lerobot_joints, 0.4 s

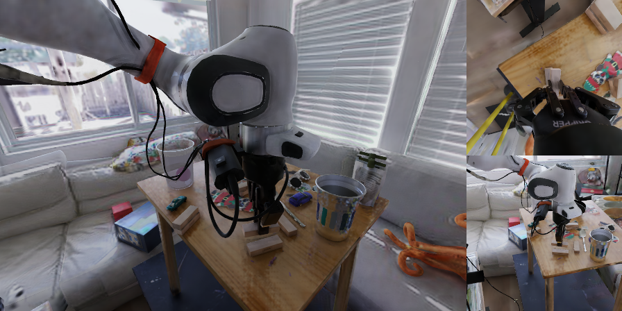R joints -17 -6 -2 -125 -1 119 14, 482 -168 57, -1 1 -100, 53 85 1, 23. Camera 203 -382 355, 64 67 -38, 71 -70 -3
{"j1.pos": -17.3, "j2.pos": -5.8, "j3.pos": -1.9, "j4.pos": -125.4, "j5.pos": -0.8, "j6.pos": 119.1, "j7.pos": 14.0, "grip.pos": 27}

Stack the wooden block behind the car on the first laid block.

{"j1.pos": -17.5, "j2.pos": -5.3, "j3.pos": -2.7, "j4.pos": -127.7, "j5.pos": -1.3, "j6.pos": 122.6, "j7.pos": 6.7, "grip.pos": 0}
